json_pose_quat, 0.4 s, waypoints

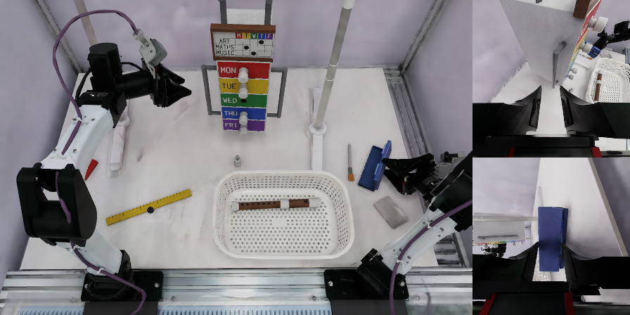R 320 -426 47, 88 38 -28, -15 -32 -93, 50. L 433 145 282, 46 -87 -20, -89 -47 0, 38. Camera -175 0 944, 51 2 -86, 0 -100 -2
{"right": {"position": [0.320, -0.426, 0.047], "rotation": [0.460, -0.715, 0.357, -0.387], "gripper": 0.050}, "left": {"position": [0.433, 0.145, 0.282], "rotation": [0.329, 0.663, -0.399, 0.542], "gripper": 0.038}}

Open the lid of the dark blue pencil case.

{"right": {"position": [0.320, -0.426, 0.046], "rotation": [0.460, -0.716, 0.359, -0.384], "gripper": 0.065}}
